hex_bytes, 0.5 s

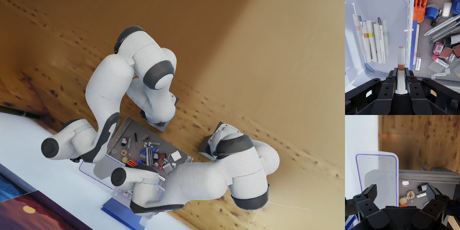R -420 1034 -3, 0 100 0, 50 0 87, 85. L -144 1108 -184, 18 96 -23, 49 11 87, 12. Camera 1259, 0 99 16, 100 0 0

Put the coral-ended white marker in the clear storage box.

8008008008008008000028CA5858E8731804834FFF
